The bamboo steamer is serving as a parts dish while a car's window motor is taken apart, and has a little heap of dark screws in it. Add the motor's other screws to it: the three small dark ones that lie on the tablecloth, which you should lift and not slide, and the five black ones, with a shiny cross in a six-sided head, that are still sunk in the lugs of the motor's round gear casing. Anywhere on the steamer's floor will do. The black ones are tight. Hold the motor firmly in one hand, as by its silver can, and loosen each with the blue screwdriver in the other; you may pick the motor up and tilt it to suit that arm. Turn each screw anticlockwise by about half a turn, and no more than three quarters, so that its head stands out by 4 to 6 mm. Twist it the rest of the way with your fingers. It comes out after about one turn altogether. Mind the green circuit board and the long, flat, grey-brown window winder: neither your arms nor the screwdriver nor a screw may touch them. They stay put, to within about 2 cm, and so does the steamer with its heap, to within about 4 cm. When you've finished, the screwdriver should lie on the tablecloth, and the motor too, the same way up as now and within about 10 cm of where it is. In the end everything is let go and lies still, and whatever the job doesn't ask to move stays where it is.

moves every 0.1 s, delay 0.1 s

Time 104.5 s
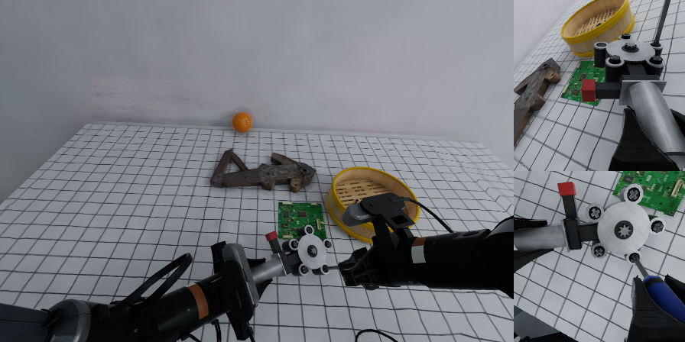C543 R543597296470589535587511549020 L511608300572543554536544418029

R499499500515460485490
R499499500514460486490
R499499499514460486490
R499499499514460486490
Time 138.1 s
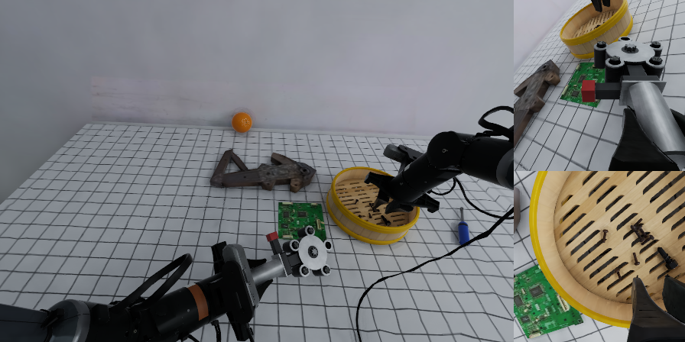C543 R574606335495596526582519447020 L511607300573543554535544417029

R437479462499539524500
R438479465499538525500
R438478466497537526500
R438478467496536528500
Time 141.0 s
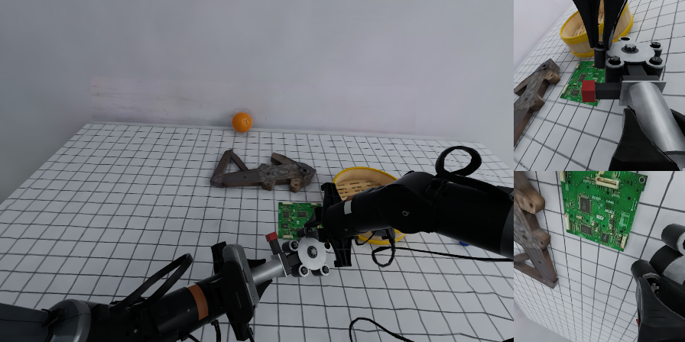C543 R532604317467588534508538408011 L511608300572543554535544417029

R499500501500500500490 L501498500
R500500501500500500490 L501498500
R500499501505489496490
R500499500509478491490
R500498500514464486490
R500498500517457484490
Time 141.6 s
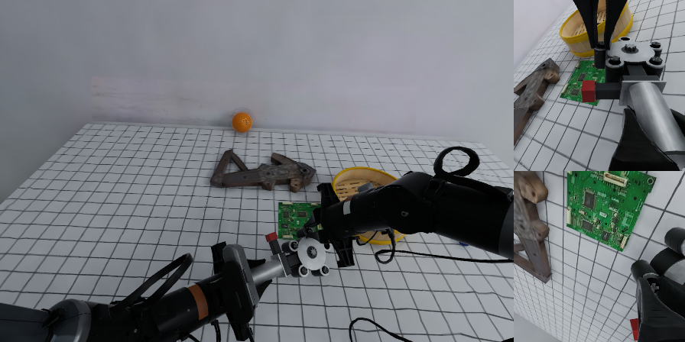C543 R532604317468589534529543415011 L510608300572543554535544417029

R500497499519452482490
R500497498519452483490 L500498500
R500496498519452483490 L500498500
R500496498519452483490 L500498500
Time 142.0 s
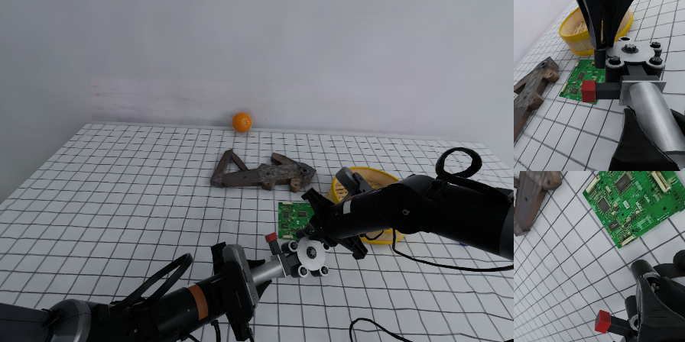C543 R532604317468589534577545455011 L510608300572544554535544417029

R500496498519452482490 L501498500
R501496498519452482490 L501498500
R501496497519452482490 L501498500
R501496496518452482490 L501498500
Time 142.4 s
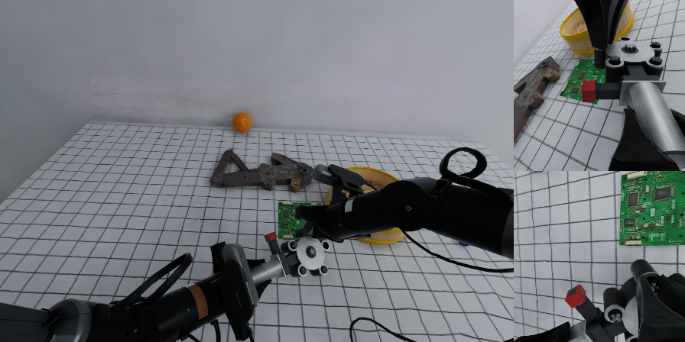C543 R531604318468588535595530512011 L510608300572544554535544417029

R501496496518452482490 L501498500
R501496496518452482490
R502496496518451481490
R502496496518451481490
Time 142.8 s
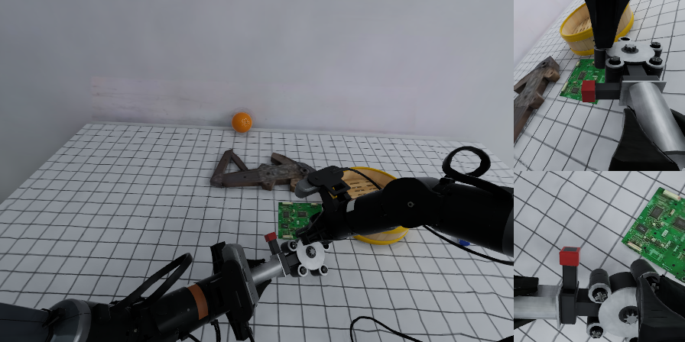C543 R531603318468588536576502565011 L510608300572544554535544417029

R502497496517451481490
R502497496517452481490
R501498496517451481490
R501499496517451480490
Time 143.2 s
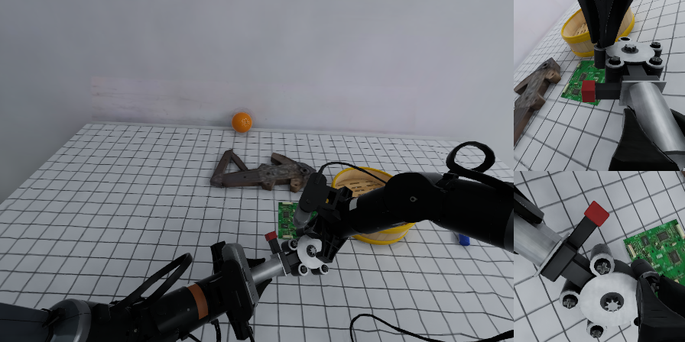C543 R531602318467587536529473592011 L510608300572543554536544418029

R502498496511467487490
R503497495505483493490
R504494494500495498490
R505490493
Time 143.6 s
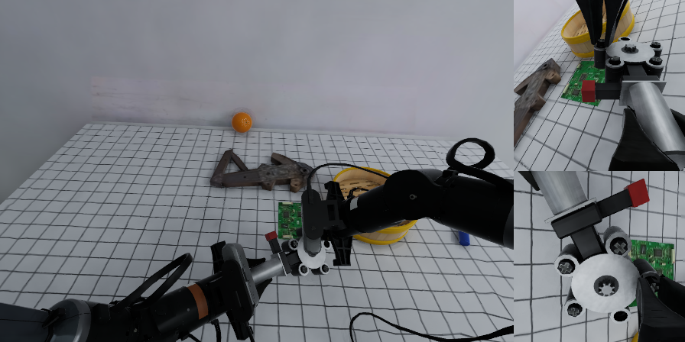C543 R531602317466587536499461592011 L510608300572543554536544418029

R506485492
R508481491
R508479490 L499503500
R508478490 L498504500
